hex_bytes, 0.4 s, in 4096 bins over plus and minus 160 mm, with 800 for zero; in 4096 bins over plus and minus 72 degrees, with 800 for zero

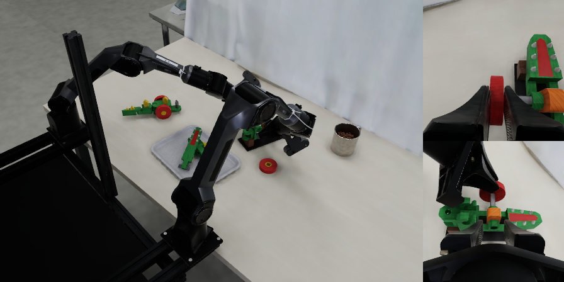R 195 885 1037, -25 64 73, 89 -14 43, 31. L 149 887 1122, 61 71 34, 47 2 -88, 14. Camera 967, 0 68 74, 100 0 0

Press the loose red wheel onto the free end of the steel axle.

80480580B800800800B4B7FF8037FF800800800FFF
